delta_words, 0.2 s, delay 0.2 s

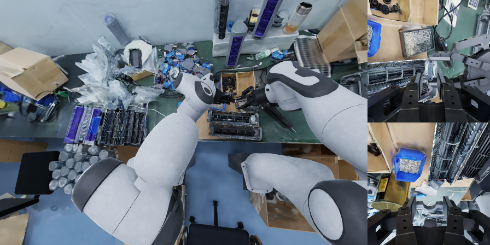R 174 745 276, -71 71 3, -4 0 -100, 38. L 122 715 277, 70 71 -3, 71 -70 -2, 23. Camera 939, -17 96 23, 98 17 0

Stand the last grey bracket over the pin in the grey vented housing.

R right 0 close 38 L right 16 down 15 away 4 cw 1 close 1
